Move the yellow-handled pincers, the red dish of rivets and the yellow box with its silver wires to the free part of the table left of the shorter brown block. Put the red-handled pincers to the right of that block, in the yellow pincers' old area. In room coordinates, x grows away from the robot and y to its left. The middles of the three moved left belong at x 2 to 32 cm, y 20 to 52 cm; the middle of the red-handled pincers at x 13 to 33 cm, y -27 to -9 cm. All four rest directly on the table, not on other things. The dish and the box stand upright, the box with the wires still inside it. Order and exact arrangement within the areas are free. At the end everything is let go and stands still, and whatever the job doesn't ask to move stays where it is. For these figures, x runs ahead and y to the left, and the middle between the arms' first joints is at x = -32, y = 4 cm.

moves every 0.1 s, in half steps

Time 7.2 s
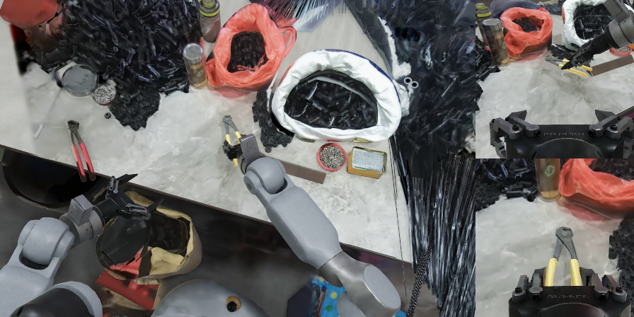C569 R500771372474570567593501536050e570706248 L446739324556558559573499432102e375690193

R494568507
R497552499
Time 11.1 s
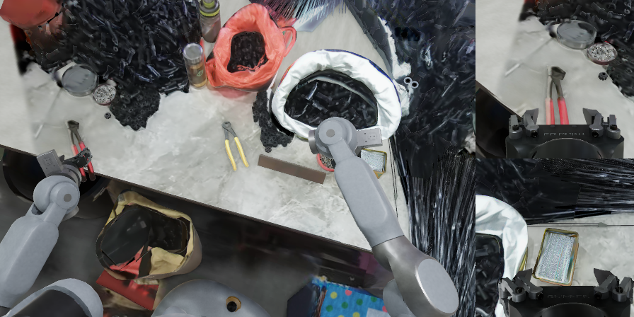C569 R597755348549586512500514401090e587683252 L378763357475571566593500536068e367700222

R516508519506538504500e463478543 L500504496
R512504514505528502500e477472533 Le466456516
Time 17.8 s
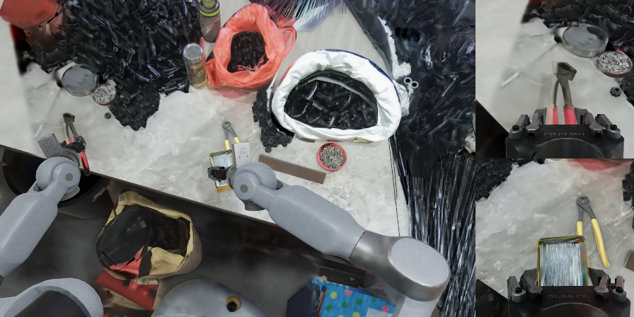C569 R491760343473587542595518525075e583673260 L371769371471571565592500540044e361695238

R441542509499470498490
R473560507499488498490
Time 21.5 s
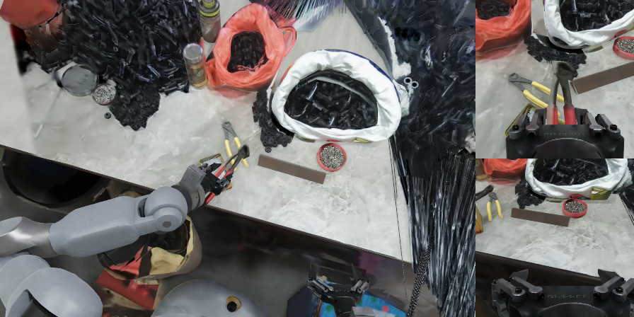C569 R566743272502566575600501496101e608650148 L499757341545570555577500436044e377705277

R600492406507520497500 L632510468500532500490e575532562
R594492412510518498500 L632512468500532500490
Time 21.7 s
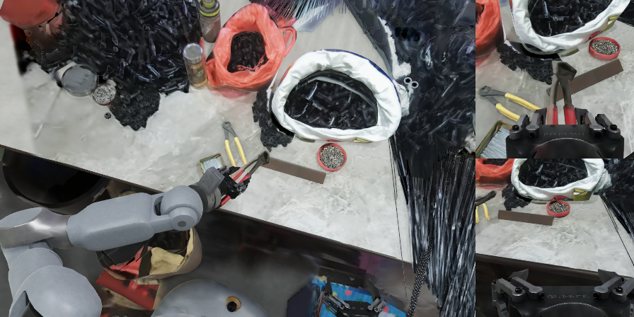C569 R575741263507563578600501490101e599643135 L513758338551570550569501428044e385708283

R595496414509516496500e426418435 L632514468498532501490
R576498431505512496500e452432467 L628518470498532501490e584488591
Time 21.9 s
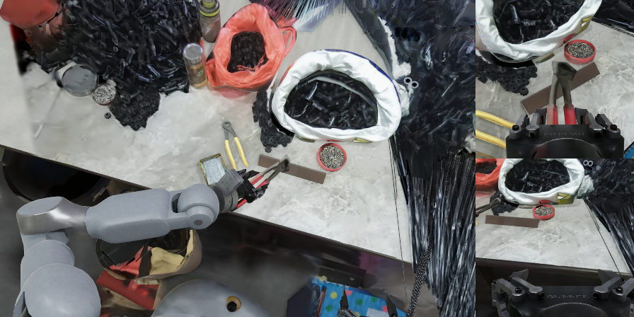C569 R584740256511560580599501485101e592637129 L527759334557570543560500420044e394709291

R556502445501508497500 L628518474501532502490
R546496458504508499500 L629522472501530502490
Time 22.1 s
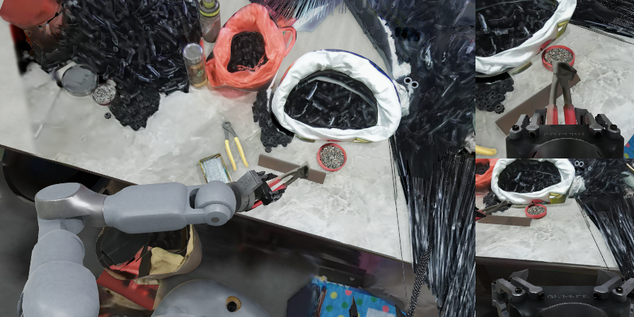C569 R587739252513559580599501484101e589633127 L536760332560570538553500415044e400708297

R547498457503508497500 L630522469501530502490
R527502472 L627524472501532502490e606478559
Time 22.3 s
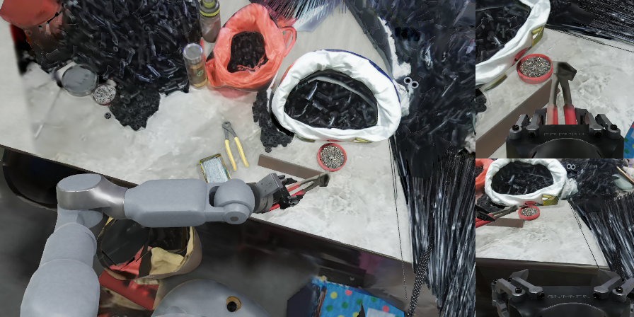C569 R593739248516557580598500481101e586630125 L554762327565570529540500408044e414707304

R512504487 L626524475501532502490e608474553
L625524478501530502490
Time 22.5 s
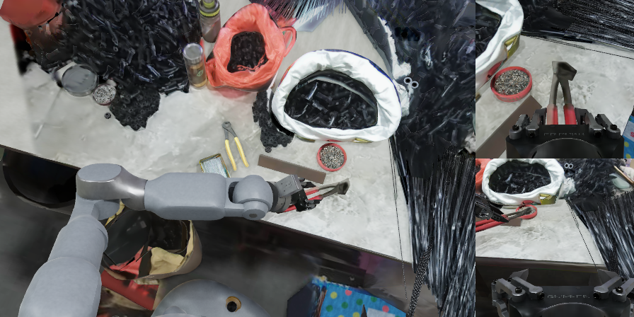C569 R593739247516557580598499480101e585630125 L567764323568570521529500404044e425705309

L627524477499530503490
L619528480501528502490
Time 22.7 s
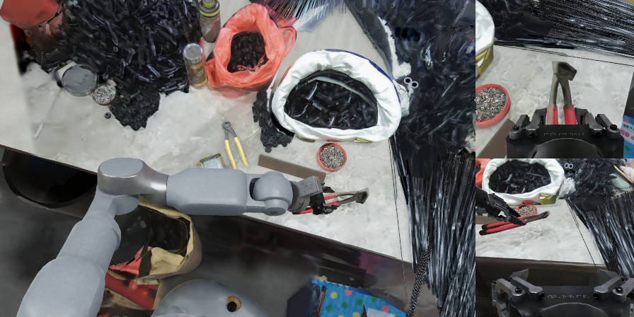C569 R593739247516557580598499480101e585630125 L581765320570570512517500401044e437703312

L613528487501526502490
L571552493501516504490e587464512
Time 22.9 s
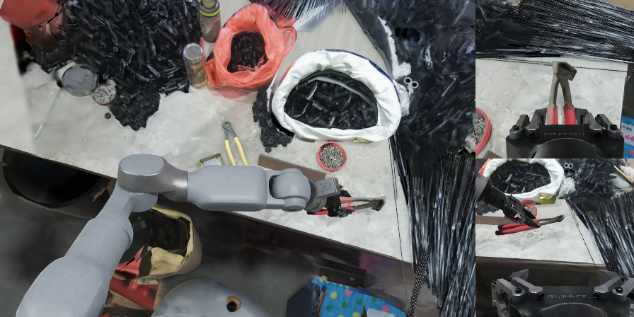C569 R593739247516557580598499480101e585630125 L589768317571570506509499400044e446701313

L536566505501506502490e556476505
L506568509
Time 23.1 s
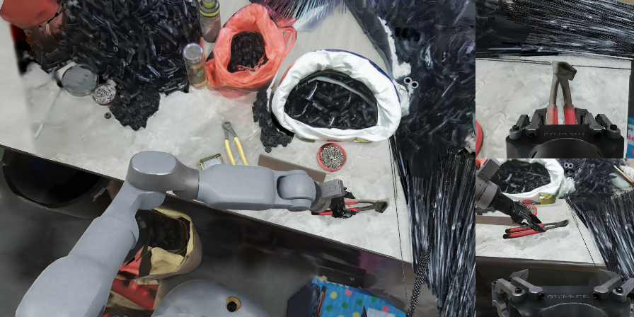C569 R593739247516557580598499480101e585630125 L594775317571570505507500400044e452698313

L500550504
L503522501501500502520
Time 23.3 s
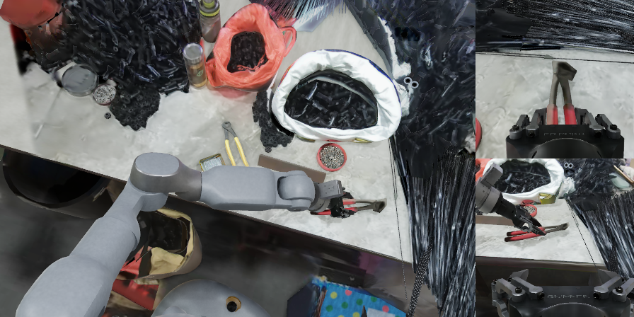C569 R593739247516557580598499480101e585630125 L594779318571571505507500400044e453698313

L500512496501500502520
L503500497500500500518
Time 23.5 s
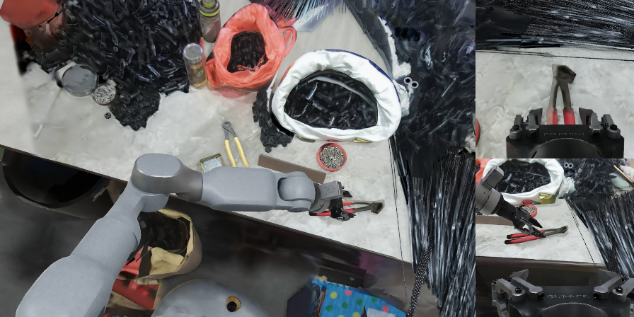C569 R593739247516557580598499480101e585630125 L594779318571571505507501400059e454699313

L501502497500502500506
L500502496
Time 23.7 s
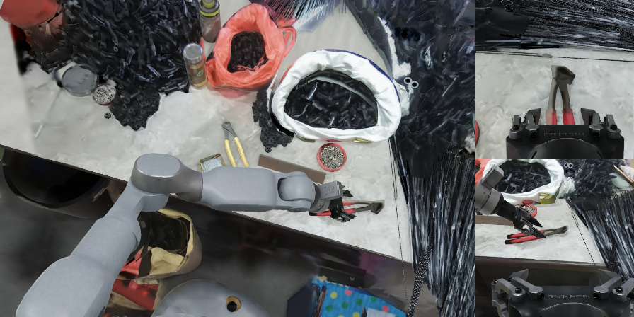C569 R593739247516557580598499480101e585630125 L594779318571570505506500400062e454699313

hold
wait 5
L488474498
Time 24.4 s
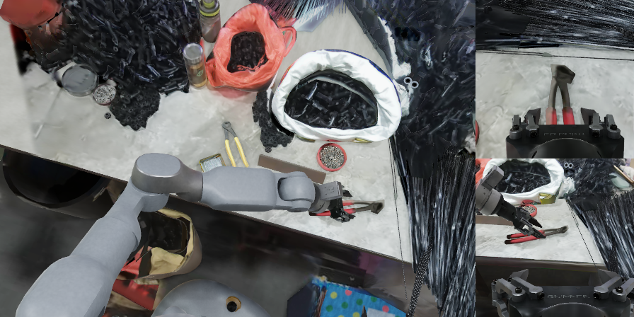C569 R593739247516557580598499480101e585630125 L593779318570571505506500400062e453698313

L478450498
L468422502501496497539
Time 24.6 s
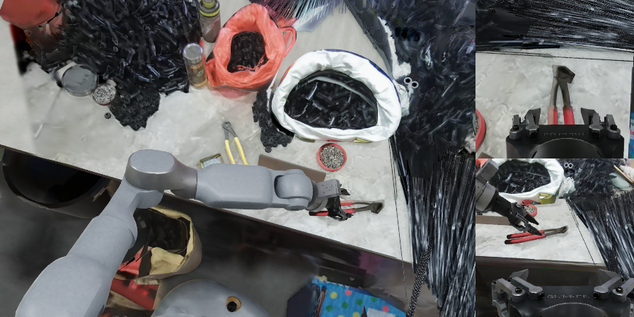C569 R593739247516557580598499480101e585630125 L590774318570571506507501400067e449697315

L464408497499492498539
L454422504499472498529e448488515
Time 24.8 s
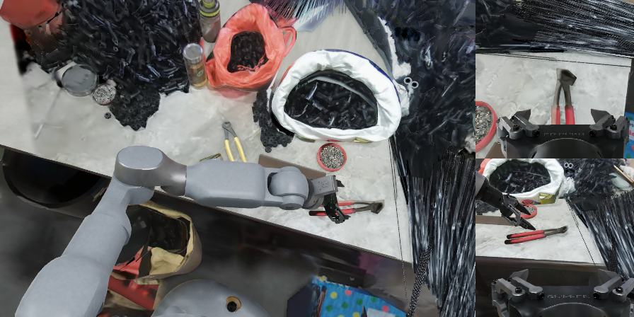C569 R593739247516557580598499480101e585630125 L586766320569572510515500401095e444696316

L450436516500452496511e456510498
L451464524501448497500
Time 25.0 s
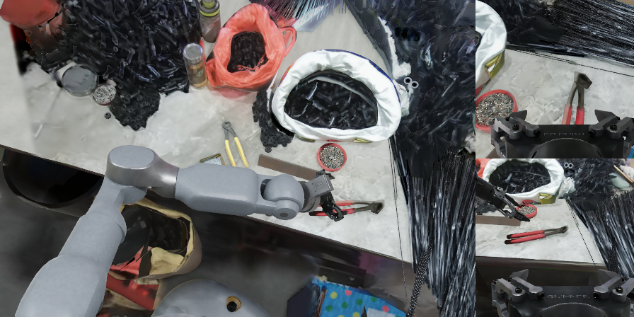C569 R593739247516557580598499480101e585630125 L580761324566571524533501406101e440697316

L460478535499448498500
L473498567499446498500
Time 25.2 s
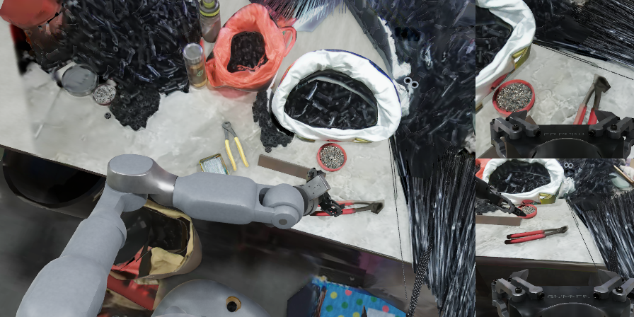C569 R593739247516557580598499480101e585630125 L576759329560571537551501414101e440702313

L483512587499446496500e533514487
L487526591497452499500e539500495
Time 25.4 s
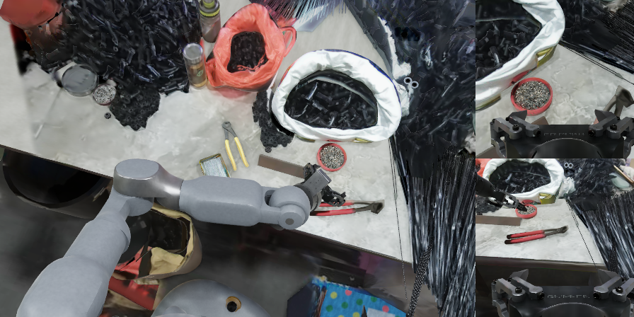C569 R593739247516557580598499480101e585630125 L575761338553570547567500425101e444703311

L488526589501460502500
L493520563501472502500
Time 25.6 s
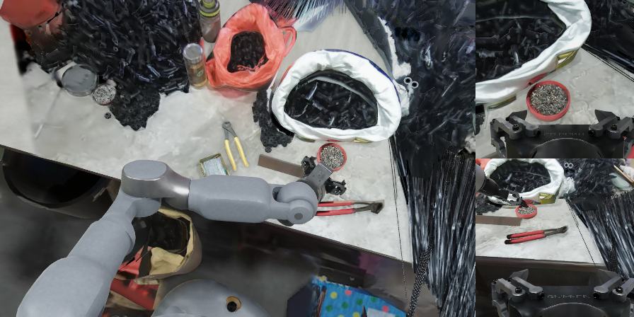C569 R593739247516557580598499480101e585630125 L574763345547570554575500434101e448704310

L493518546500480500500
L495512524500490500500
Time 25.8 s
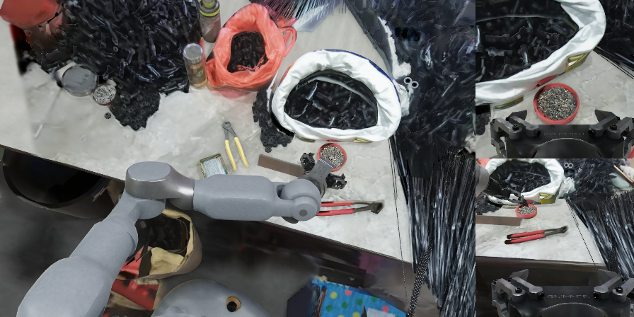C569 R593739247516557580598499480101e585630125 L574764349544570556579500438101e450704310

L497506508e504494505
Le502492506
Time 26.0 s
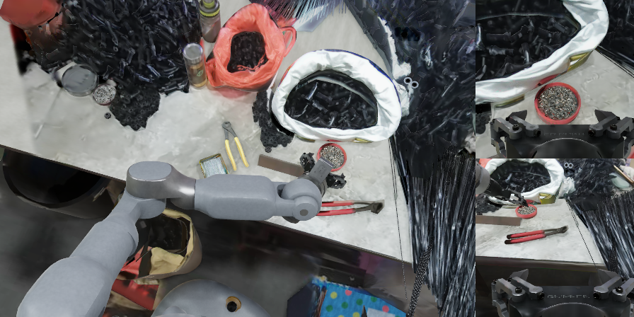C569 R593739247516557580598499480101e585630125 L574765349543571556579500439101e450704310

L499498503
L497500503
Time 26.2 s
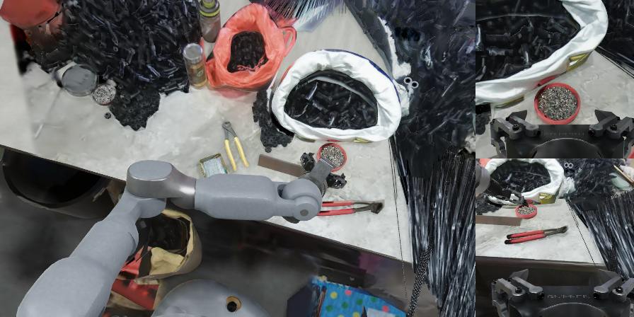C569 R593739247516557580598499480101e585630125 L574764349543570556579500439101e450703310

L497500503
L497500503
hold
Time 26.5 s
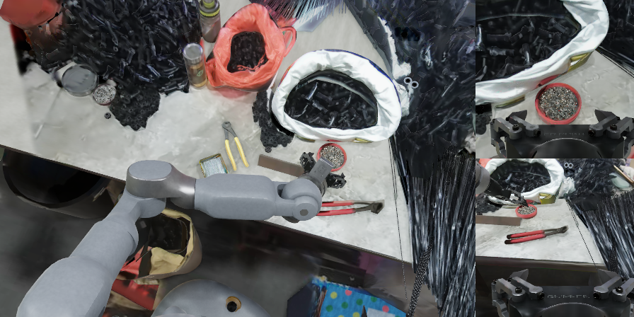C569 R593739247516557580598499480101e585630125 L574764350543570556579500439101e450703310

hold
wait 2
L506524509
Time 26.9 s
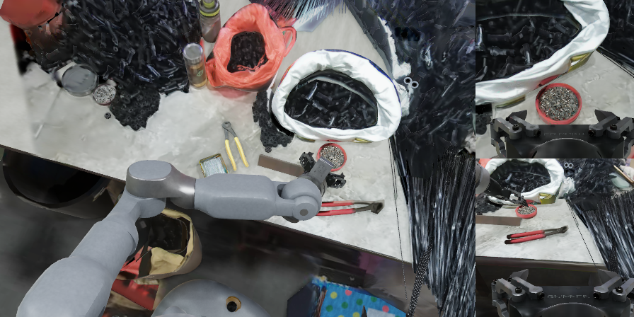C569 R593739247516557580598499480101e585630125 L574765350543570557579500439101e450703310

L511546517
L513574523
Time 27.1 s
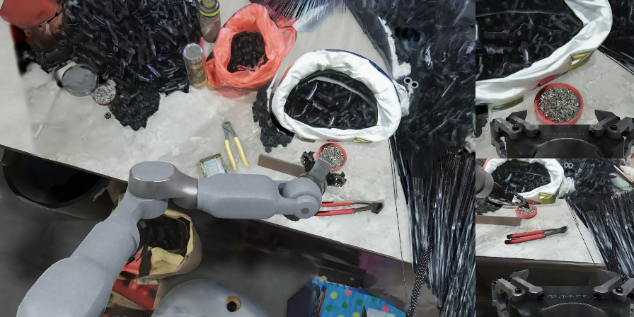C569 R593739247516557580598499480101e585630125 L576770352544570557579500439101e452704309

L515586526
L517570536
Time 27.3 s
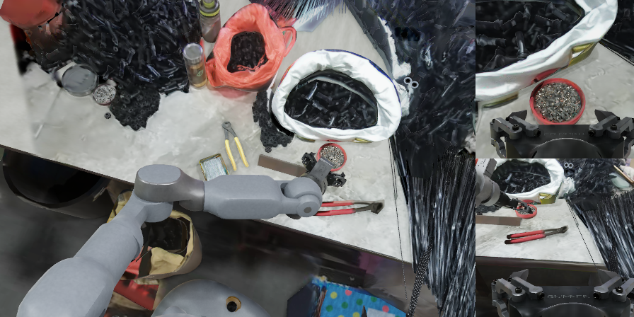C569 R593739247516557580598499480101e585630125 L578778355544570556579500439101e455704308

L522546543
L524518542
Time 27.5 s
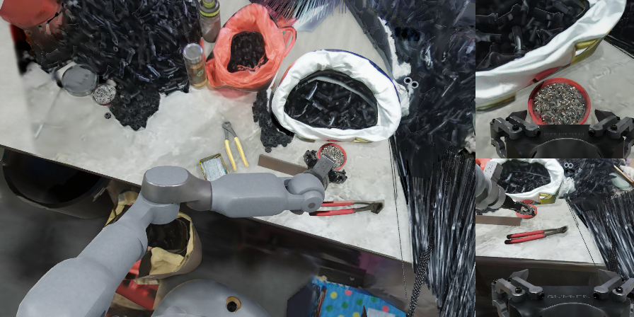C569 R593739247516557580598499480101e585630125 L580781359544570556579500439101e459704307

L518508534
L507504519499498503460
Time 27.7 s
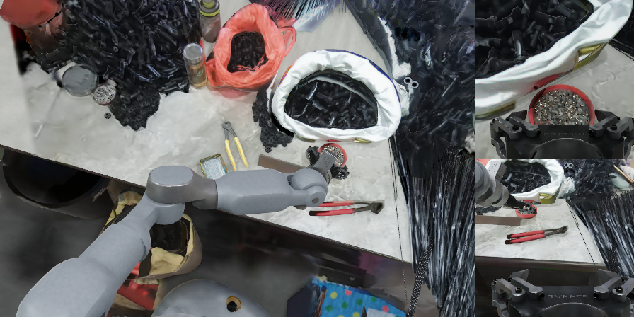C569 R593739247516557580598499480101e585630125 L582782362543570557579500439098e462703306

L504502505498500501460
L504500499500500500460
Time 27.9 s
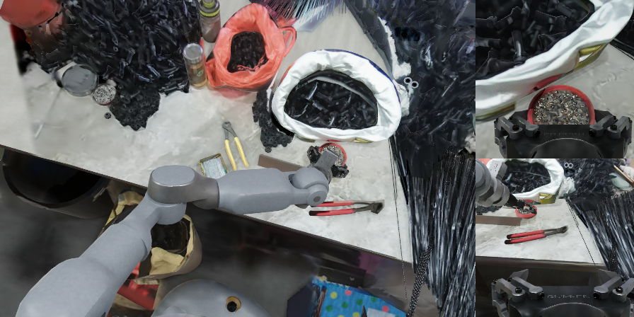C569 R593739247516557580598499480101e585630125 L582782362543571556580500439095e463703306

L502500499500500500460
L502500499500500500460
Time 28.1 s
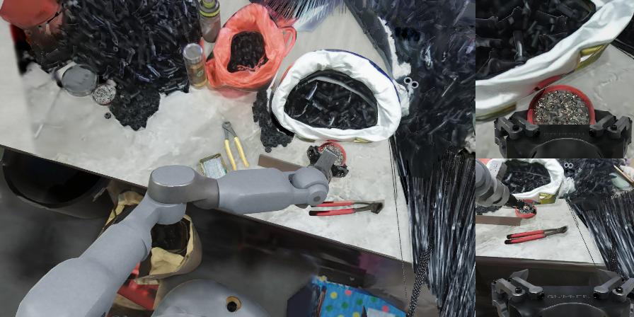C569 R593739247516557580598499480101e585630125 L582782363542571557580501440095e463703306

L503476492
L505450485
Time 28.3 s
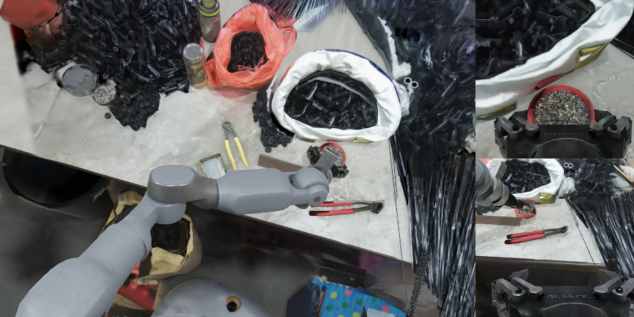C569 R593739247516557580598499480101e585630125 L581780361542571556580501440095e462702307

L508424484
L510416483
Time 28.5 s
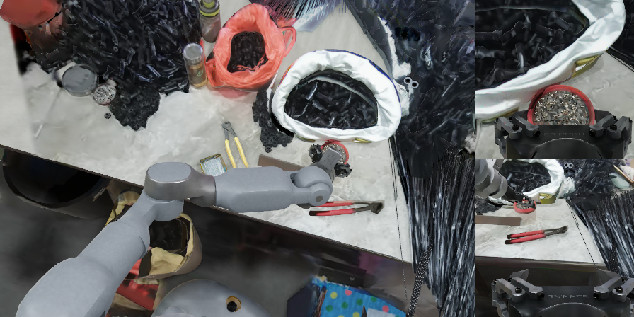C569 R593739247516557580598499480101e585630125 L582772360542571556580501440095e461701308

L509434485
L508452488
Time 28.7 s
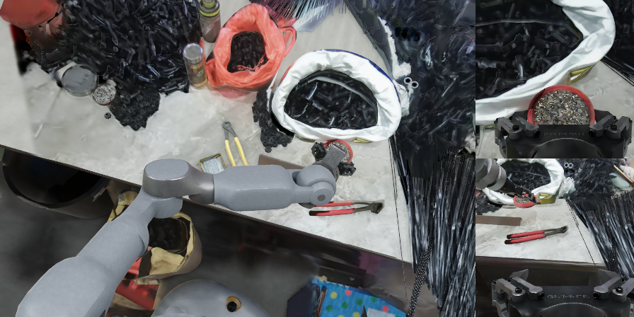C569 R593739247516557580598499480101e585630125 L582767359542571556580501440095e460700309

L501478493
L500490500e497490508
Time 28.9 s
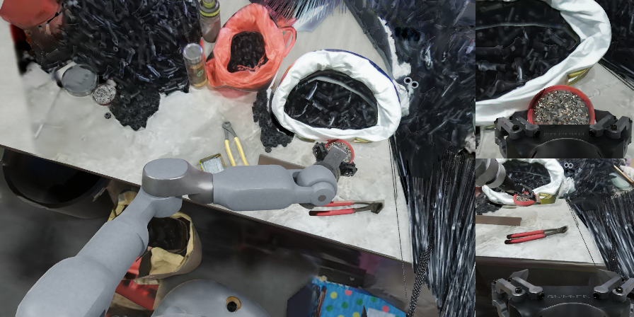C569 R593739247516557580598499480101e585630125 L583765358543571556580500439095e460700310

Le499490507
L499496503
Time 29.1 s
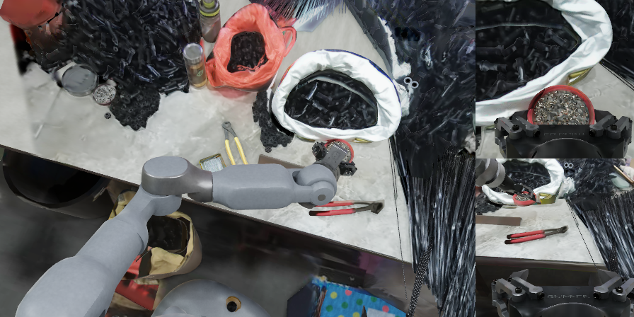C569 R593739247516557580598499480101e585630125 L582765358542571556580500440095e460699310

hold
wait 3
L473498509
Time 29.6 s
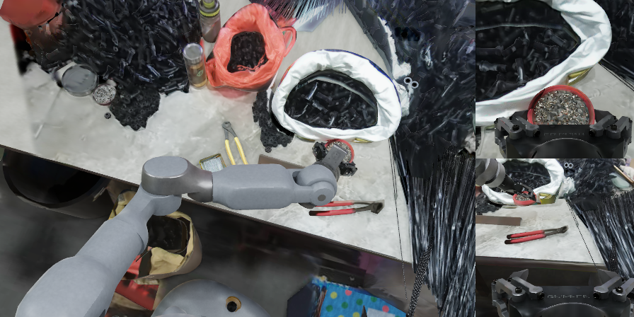C569 R593739247516557580598499480101e585630125 L583764358543571556580500439095e460699311

L446496515
L407496525
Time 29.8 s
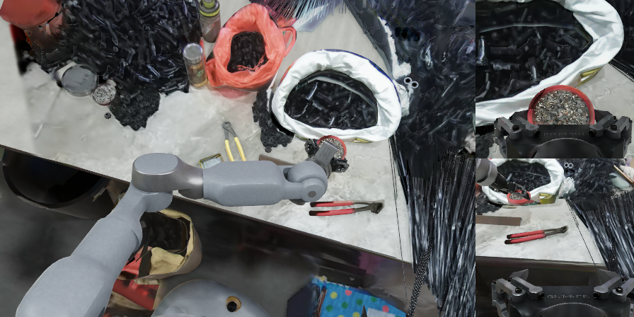C569 R593739247516557580598499480101e585630125 L574764361542571557580501440095e452698313

L390490521
L379488525
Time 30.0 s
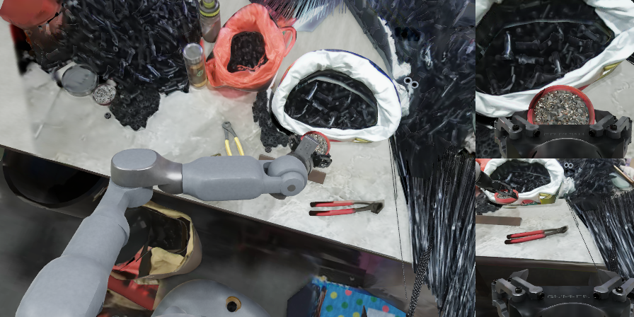C569 R593739247516557580598499480101e585630125 L561763365542571557580501440095e440698315

L380486523
L379490521
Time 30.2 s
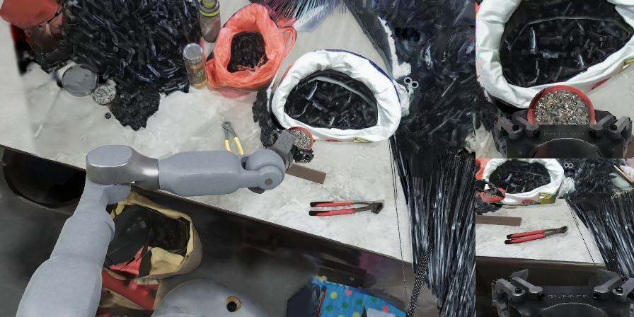C569 R593739247516557580598499480101e585630125 L548762368542571557580501440095e427696316

L378492523
L376498524499504498490
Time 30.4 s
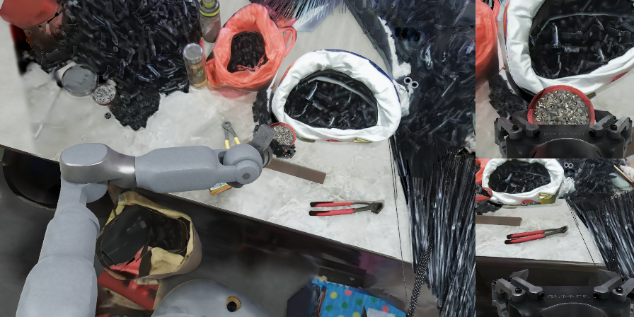C569 R593739247516557580598499480101e585630125 L535761371543571556580500439095e414692315

L375500527
L373506528
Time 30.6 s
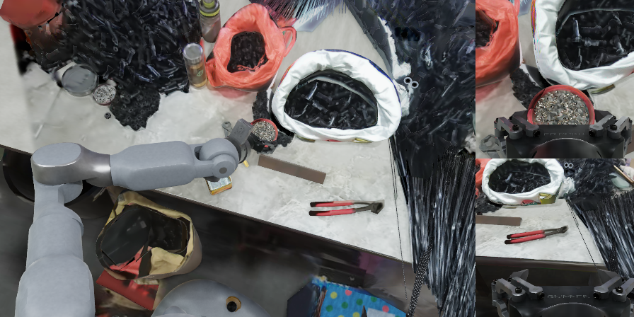C569 R593739247516557580598499480101e585630125 L522762375543571556579500439095e402688313

L376508529
L374514529e408468459
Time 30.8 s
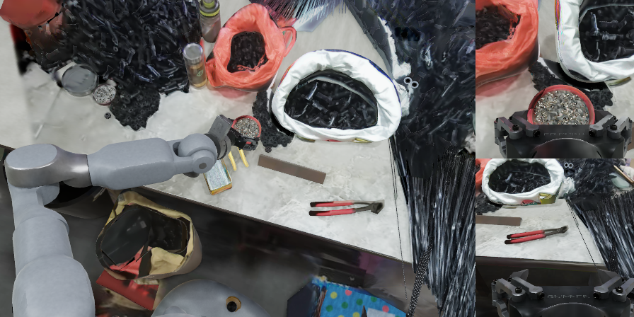C569 R593739247516557580598499480101e585630125 L509763378544570556579500438095e392683310

L372518530e416468456
L373524528
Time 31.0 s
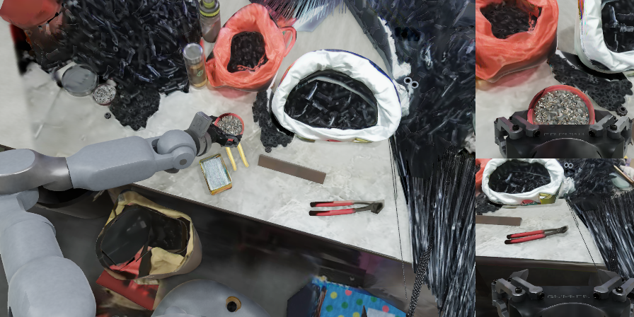C569 R593739247516557580598499480101e585630125 L496764381544570556579500438095e383680306

L372524535
L373528534
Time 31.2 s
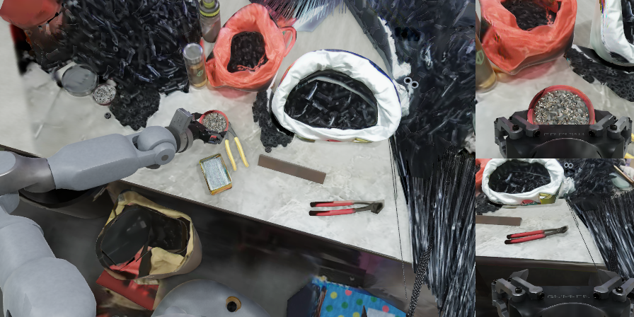C569 R593739247516557580598499480101e585630125 L483766385545570556579500438095e377675302

L375534531
L414554522
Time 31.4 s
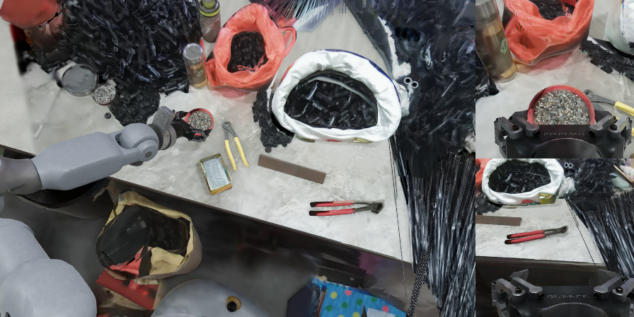C569 R593739247516557580598499480101e585630125 L475768387545570556578499438095e373672300

L448570515e500526489
L482566499e509536494
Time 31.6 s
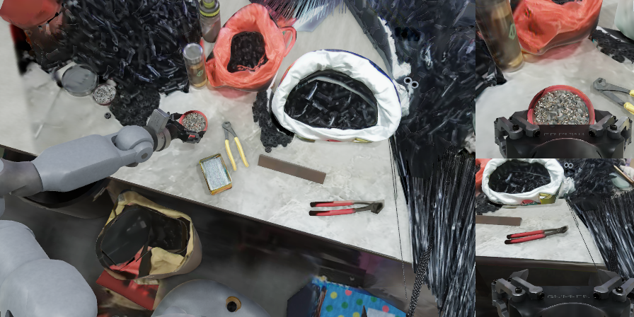C569 R593739247516557580598499480101e585630125 L469775388544570556578500438095e373674299

L492548501
L498520505500500500514
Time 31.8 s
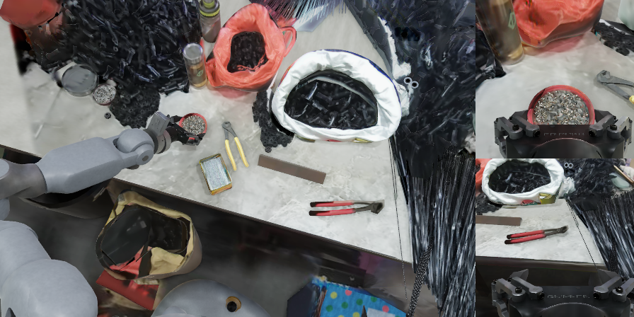C569 R593739247516557580598499480101e585630125 L468780388544570556579500438095e374677299

L498508501500502500507
L497504499500500500506
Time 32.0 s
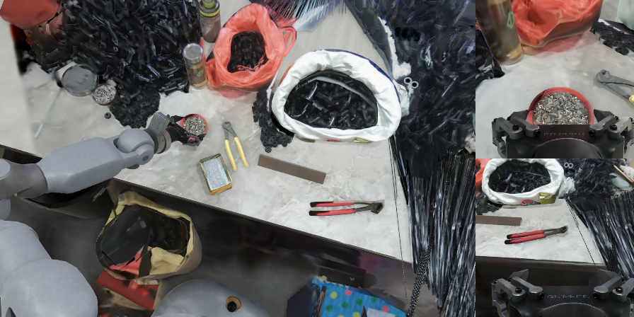C569 R593739247516557580598499480101e585630125 L469780389544570556578500438099e374677299

L496504500
L497504497
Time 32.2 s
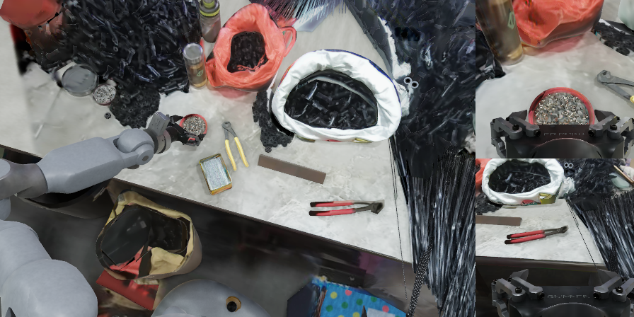C569 R593739247516557580598499480101e585630125 L468780389544570556579500438101e374677299

L497504499
L497504499
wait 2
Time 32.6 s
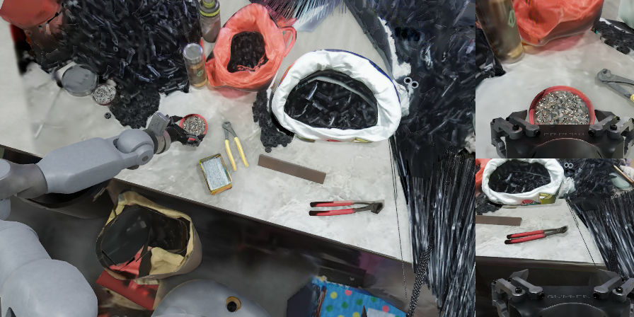C569 R593739247516557580598499480101e585630125 L468781388544570556579500438101e374677299

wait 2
L495480493
L490460485
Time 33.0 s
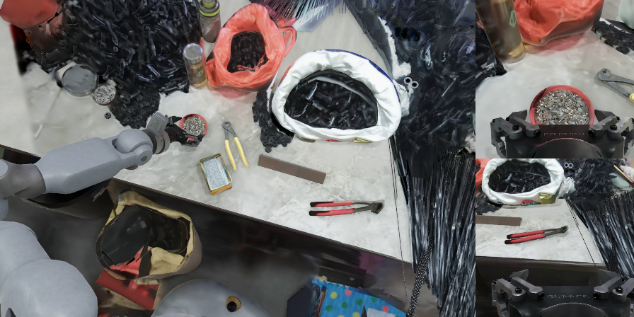C569 R593739247516557580598499480101e585630125 L467780388544571556579500438101e374676298

L485438480
L490428474
